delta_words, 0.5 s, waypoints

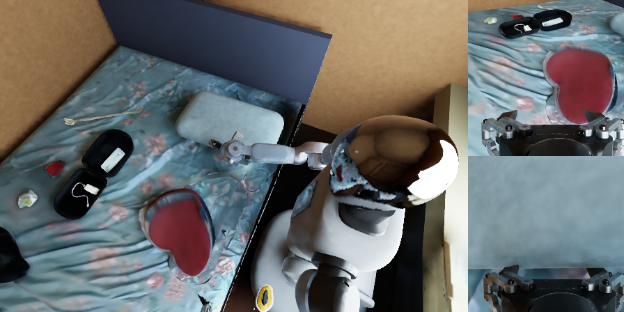R -82 1204 726, -29 81 51, 81 49 -32, 103. L -167 1027 5, -47 64 61, 79 0 62, 103. Camera 1266, 0 87 49, 100 0 0

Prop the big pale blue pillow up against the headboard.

R right 47 down 1 away 111 tipaway 12 cw 9 tipright 5 close 1 L right 0 tipaway 0
